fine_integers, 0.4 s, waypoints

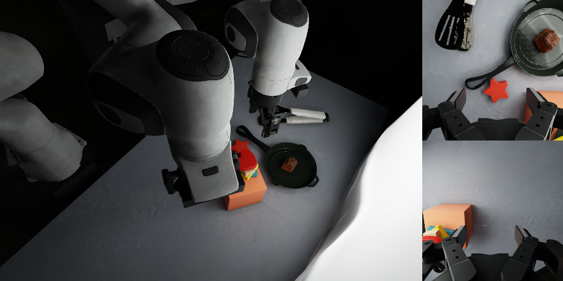R 439 -68 213, 1 -1 -100, -51 -86 0, 69. L 395 205 122, 0 0 -100, 87 -50 0, 82. Camera 585 -200 701, -36 39 -84, 73 68 0
43872,-6771,21263,30243,-8262,139,6863,39479,20550,12162,27140,15748,-10,8211

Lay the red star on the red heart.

42997,-12958,21727,30269,-8279,105,7540,39098,19335,10404,25417,18478,34,8214
